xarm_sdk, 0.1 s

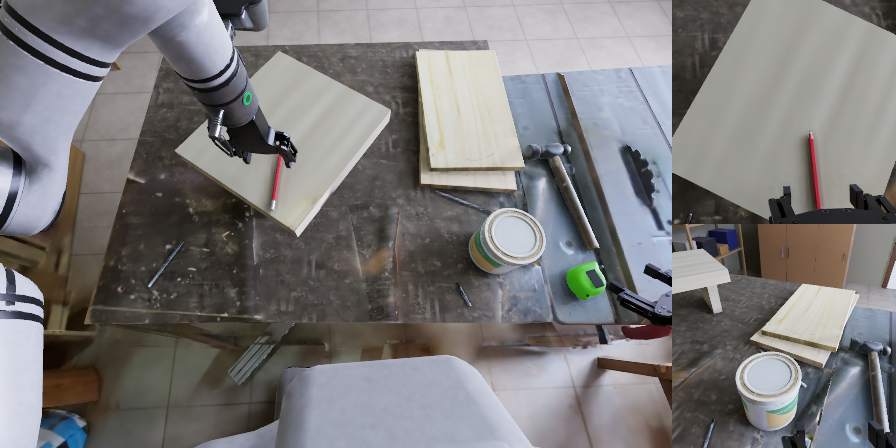R 236 -421 173, 74 30 -60, 39 -92 3, 62. L 415 146 239, 16 -5 -99, -14 -99 3, 62. Camera 123 39 677, 38 0 -92, 0 -100 0
right.set_servo_cartesian([236.4, -420.7, 173.3, 177.2, -52.9, 25.3])
right.set_gripper_position(850)
left.set_servo_cartesian([415.0, 145.6, 239.3, 178.3, -9.7, -7.5])
left.set_gripper_position(843)

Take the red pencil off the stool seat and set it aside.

left.set_servo_cartesian([417.3, 137.7, 241.2, 179.1, -9.7, -6.5])
left.set_gripper_position(846)
